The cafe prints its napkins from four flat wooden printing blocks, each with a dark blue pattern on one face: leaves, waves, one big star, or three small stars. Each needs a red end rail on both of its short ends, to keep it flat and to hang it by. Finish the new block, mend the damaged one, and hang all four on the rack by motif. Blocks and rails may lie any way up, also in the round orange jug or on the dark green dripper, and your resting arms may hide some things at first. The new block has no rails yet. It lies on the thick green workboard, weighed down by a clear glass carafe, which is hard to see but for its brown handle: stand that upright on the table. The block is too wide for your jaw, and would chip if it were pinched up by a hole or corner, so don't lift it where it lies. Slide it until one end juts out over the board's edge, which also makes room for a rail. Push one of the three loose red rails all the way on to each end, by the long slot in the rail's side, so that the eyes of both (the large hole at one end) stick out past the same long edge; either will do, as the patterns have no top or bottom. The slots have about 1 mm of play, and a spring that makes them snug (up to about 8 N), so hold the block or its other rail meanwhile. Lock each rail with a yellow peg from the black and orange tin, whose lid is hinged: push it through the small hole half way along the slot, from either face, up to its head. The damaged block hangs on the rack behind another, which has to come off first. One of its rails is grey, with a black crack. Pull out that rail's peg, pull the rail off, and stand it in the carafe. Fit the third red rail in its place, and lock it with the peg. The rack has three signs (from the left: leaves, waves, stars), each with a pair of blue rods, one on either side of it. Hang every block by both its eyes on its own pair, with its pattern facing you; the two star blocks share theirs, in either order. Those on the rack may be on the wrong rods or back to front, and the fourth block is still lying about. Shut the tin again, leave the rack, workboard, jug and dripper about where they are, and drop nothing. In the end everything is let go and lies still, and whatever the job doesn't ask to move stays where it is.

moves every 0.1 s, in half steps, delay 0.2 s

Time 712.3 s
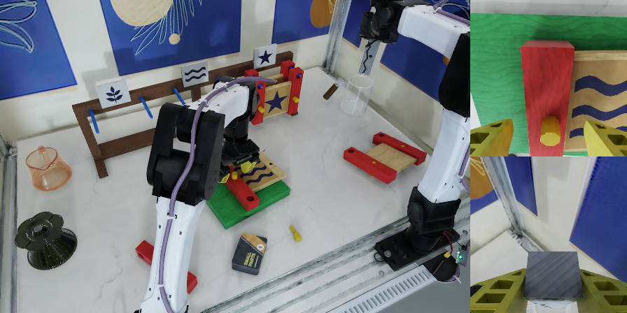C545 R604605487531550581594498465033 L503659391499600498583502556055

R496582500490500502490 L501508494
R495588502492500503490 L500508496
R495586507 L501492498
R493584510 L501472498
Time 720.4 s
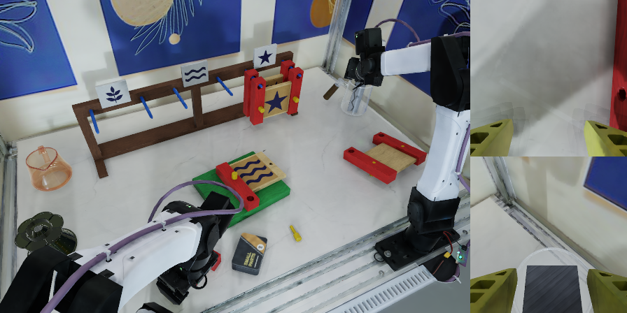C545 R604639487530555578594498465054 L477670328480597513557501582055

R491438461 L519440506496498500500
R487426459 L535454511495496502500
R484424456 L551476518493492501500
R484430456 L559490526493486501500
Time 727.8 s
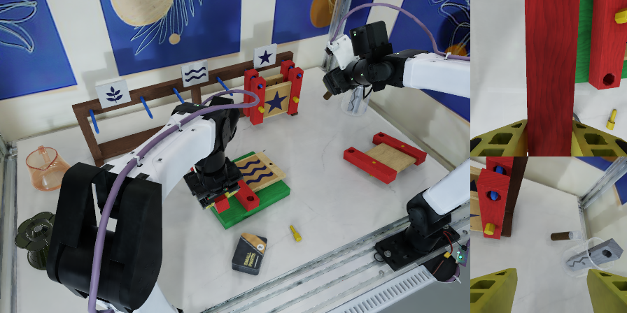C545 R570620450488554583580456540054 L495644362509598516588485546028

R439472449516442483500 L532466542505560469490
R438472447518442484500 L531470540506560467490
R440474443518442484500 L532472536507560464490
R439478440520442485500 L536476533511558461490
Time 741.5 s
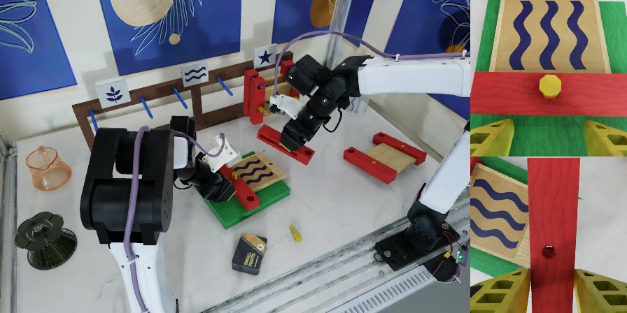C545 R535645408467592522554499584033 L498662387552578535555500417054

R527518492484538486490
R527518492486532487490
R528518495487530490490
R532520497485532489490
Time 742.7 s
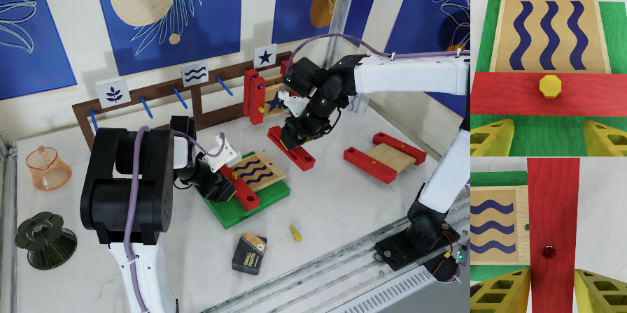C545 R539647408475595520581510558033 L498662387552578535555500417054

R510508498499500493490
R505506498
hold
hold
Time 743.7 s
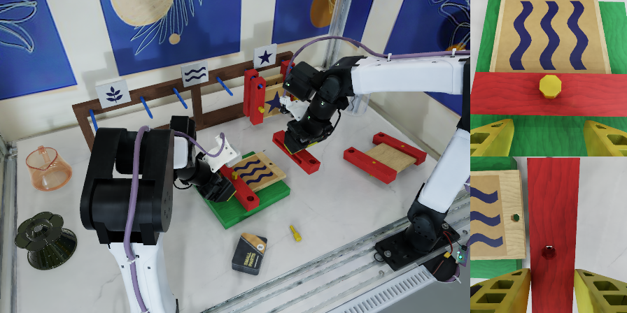C545 R542650408482597517582506557033 L498662387552578535555500417054

R479536519503508508490
R473524521507508510490
R472520518507508510490
R475520513505506509490
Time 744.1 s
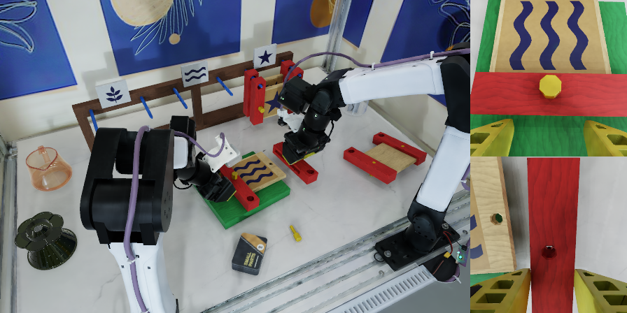C545 R542659408485598515584505554033 L498662387552578535555500417054

R478520510504506506490
R481514509504504506490
R476508505504504506490
R474504500504502506490
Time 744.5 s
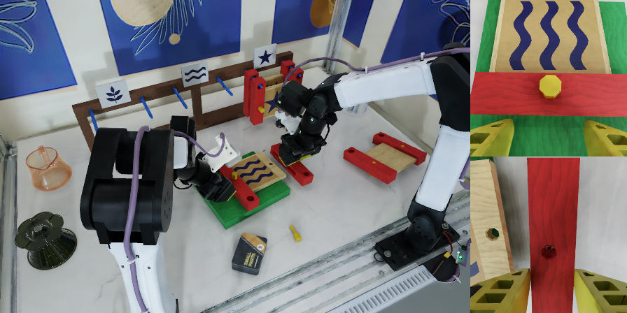C545 R540663409484597516586505551033 L498662387552578535555500417054

R471504496504502506490
R471502496504500506490
R476500500504500506490
R481498503504500506490
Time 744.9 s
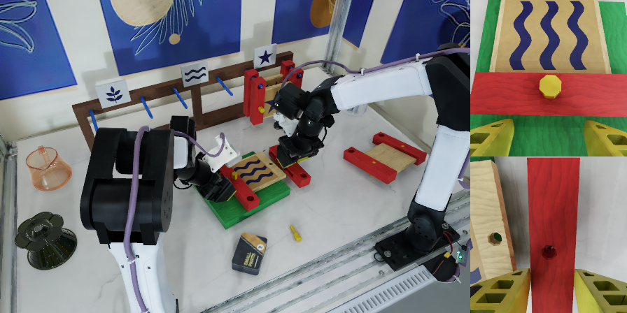C545 R539664409484597516586505550033 L498662387552578535555500417054

R482496505504500506490
R482496505504500506490
R485496504
R488496503
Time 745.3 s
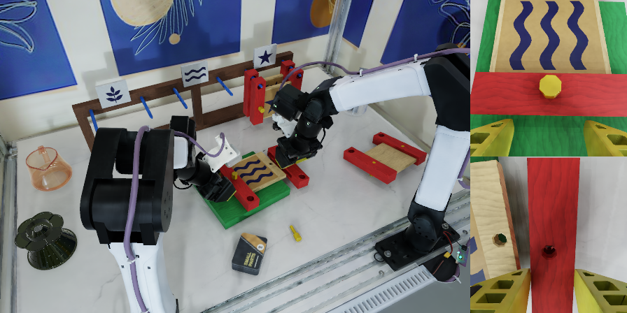C545 R538664408484597517587506550033 L498662387552578535555500417054

R493498501
R497498501
hold
hold
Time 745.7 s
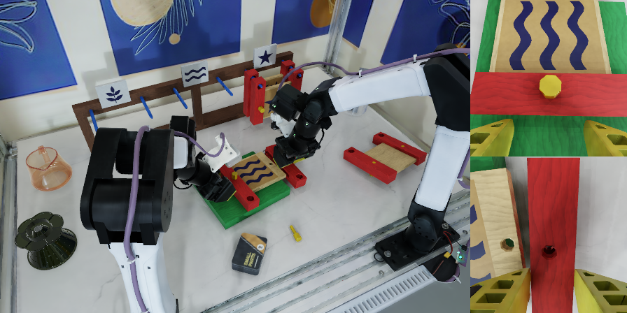C545 R536664409482597518586507550033 L498662387552578535555500417054

hold
R498496499
R496494498
R496494498
R496494498
R498494499
R500494500
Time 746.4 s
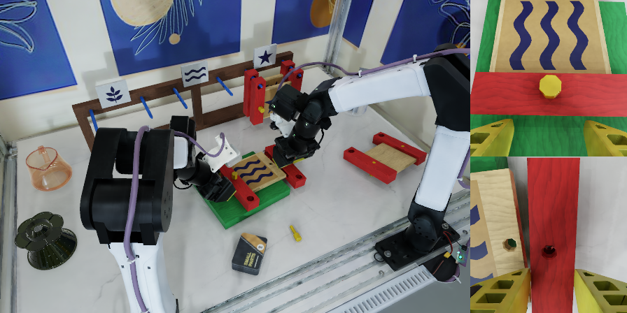C545 R536664408482597518586507550033 L498662387552578535555500417054

R500494500
R499494502
R500494500
R500496500
R503498497
R503500497
R503500497
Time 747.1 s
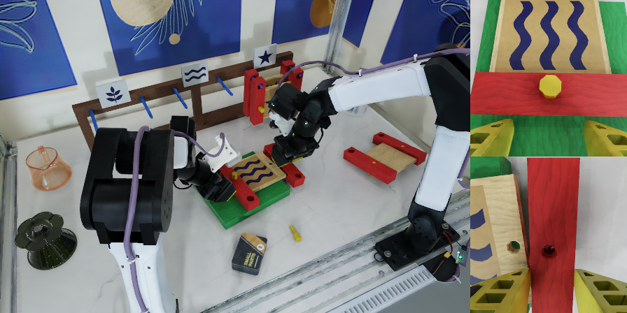C545 R535663409481596518586507550033 L498662387552578535555500417054

hold
hold
hold
hold
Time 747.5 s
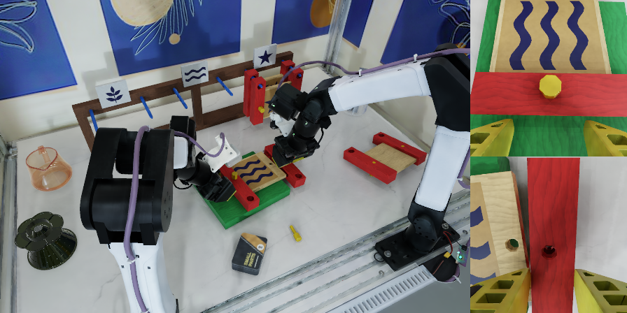C545 R536663408482597518586507550033 L498662387552578535555500417054

hold
R500502500
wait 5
R500504500
R500506500
R500506500
R500506500
R500506500
R500506500
R500506500
R500506500
R501506498
R501506498
R501504498
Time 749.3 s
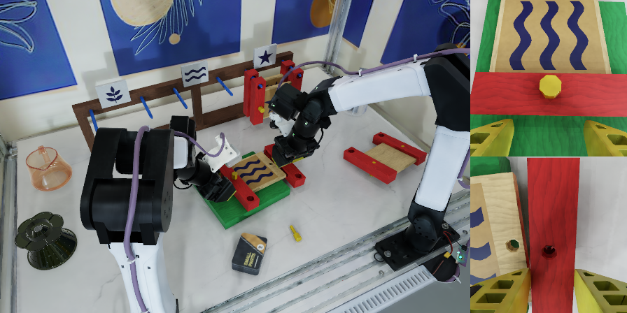C545 R536663409482597518586507550033 L498662387552578535555500417054

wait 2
L502500501500504500500
L505500502500508500500
L507500505500512500500
L511502505501514498500
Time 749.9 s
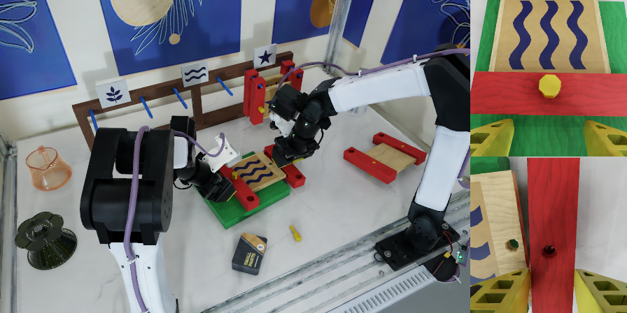C545 R536664408482597518586507550033 L498662387552578535555500417054

L514502504501514498500
L516502503501510498500
L518500504502508496500
L520500504502508496500
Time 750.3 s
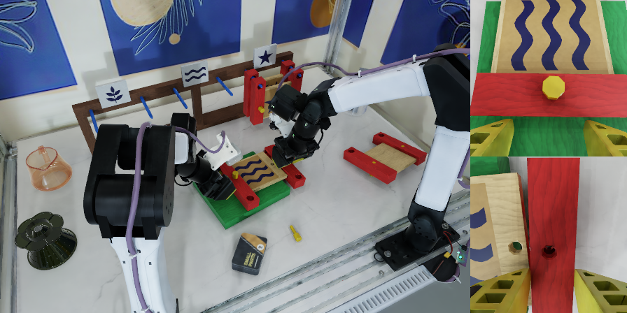C545 R536664408482597518586507550033 L498662389553579533552500415054

L518500504502506496500
R499500502500496500490 L517498505502506496500
R497500501500494500490 L515498505
R496500500500490500490 L513498506
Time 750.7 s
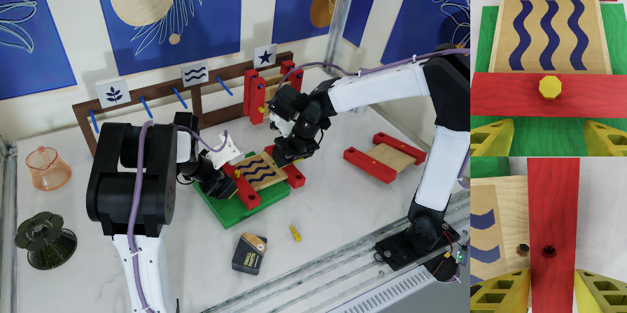C545 R536664408482597518586507550033 L499662389553579532551500414054

R482488492498488505490 L522492510504500495500
R468476484494484513490 L533486514506498492500
R453470473489484519490 L540476518509500489500
R439466465485486524490 L540468524515502487500
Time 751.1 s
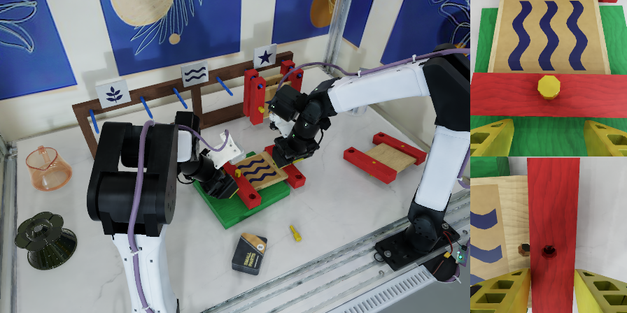C545 R536664408482597518586507550033 L500662389553578531551500414054

R431460459483486530490 L539460526518506484500
R421454452480484535490 L544454528521508483500
R420454454480484535490 L547452527521510483500
R419452456479484537490 L549448528523512482500
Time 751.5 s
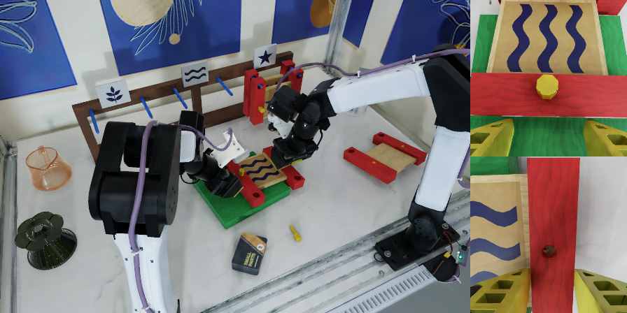C545 R534664407481597517585508552033 L502662390554578532552498415054

R419452456479484537490 L549448528523512482500
R419452456479484537490 L547448527523512482500
R419452456479484537490 L546448529523512482500
R419452456479484537490 L547450527523512482500
R418452453481478538490 L549448528523512482500
R418450453481472538490 L549448528523512482500
R417450450483464538490 L549448528523514482500
R416450448483458538490 L552448527525516483500
R418450449486456537490 L550450526525516483500
R419452451487458536490 L548452525524516484500
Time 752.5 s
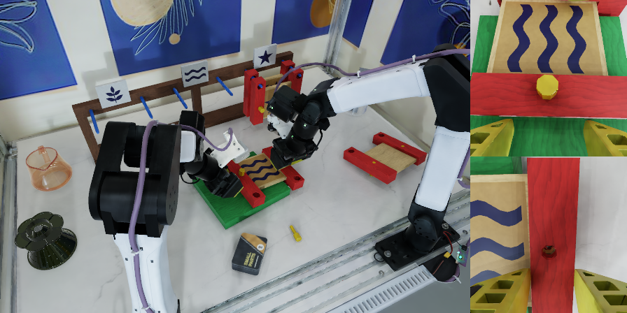C545 R534664406481597516584508553033 L502662390554578532552498415054

R422454453487462536490 L546454525522514484500
R425456456487464534490 L544456524522514484500
R441462470491472526490 L534464522518510488500
R454468480493478521490 L525472518515506491500
R457470483493480521490 L523474517515506491500
R467474490495484515490 L518480514512504492500
R476476496497486512490 L514486513511504494500
R481480498498488510490 L510490511511502496500
R486482503499490506490 L507492510508502497500
R488482503499490506490 L507492510508502497500
R492484508500492504490 L503496508507500499500
R498486510501492503490 L501498507
R501486512502494501490 L498502505504498500500
R505488513503496499490 L496504505
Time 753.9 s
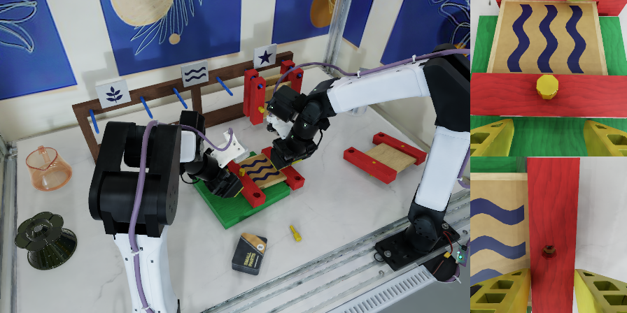C545 R534664406480597516583508555033 L502662390554578532552498415054

R504488511 L496504505
R504488511 L496504505
R504488511 L497504503
R504488511 L497504503
R504488511 L497504503
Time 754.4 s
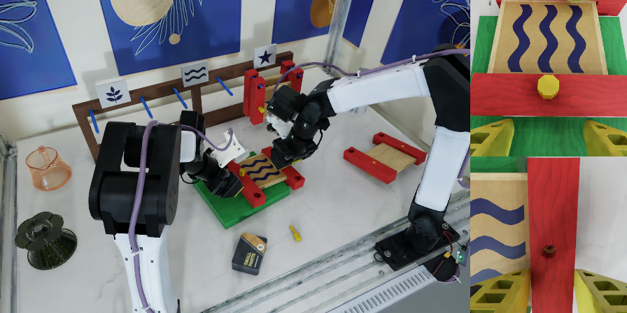C545 R534664407481597516583507555033 L502662390554578532552498415054

R502488510
R501488507
R500490504
R499494502
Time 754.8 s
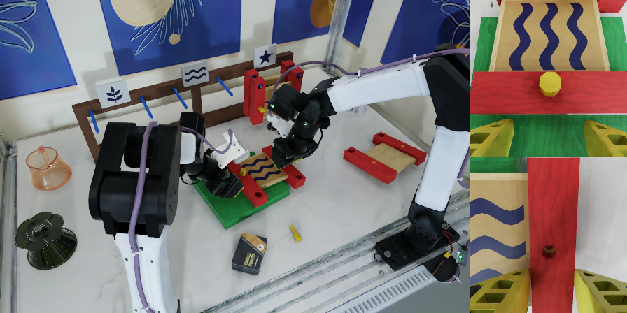C545 R535663407481597517582507556033 L502662390554577533552500415054

R498496499
R498496499
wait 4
L484480486499500502500
L467460477
L459440464500502504500
L459422460503508508500
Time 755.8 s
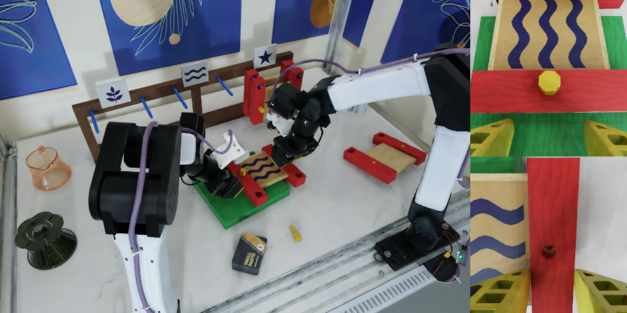C545 R535663408481597517582506557033 L502662390554577533553499415054

L488414453508520517500
L512412453509532524500
L515430465510528522500
R500486500 L528440466513534525490
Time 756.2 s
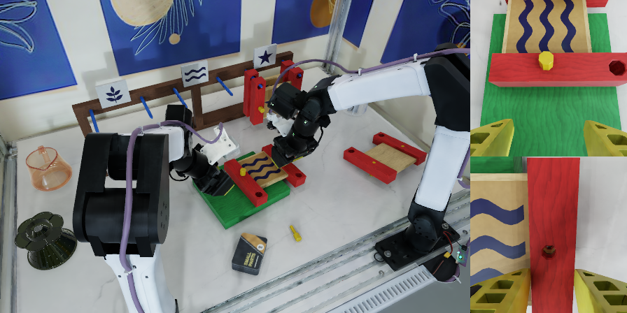C545 R535663408481597517582506557033 L497653385552579533552502415054

R500476500 L532450462513536530490
R496466500501498503490 L538452458516542533483
R492460499503494503490 L539446460519546532488
R480458500504488506490 L535452461521548531494
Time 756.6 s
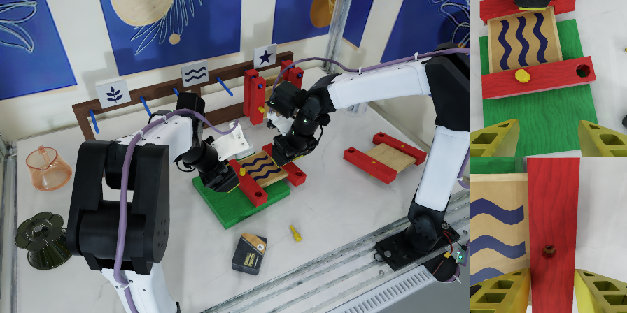C545 R535661408482597516582506557033 L503646380549583529537510408043

R466454503506480511490 L532460462519548530500
R454456500505470509490 L530470461519550530500
R448464495503462503490 L529470463519550530500
R443478486502452496490 L529472465519550530500
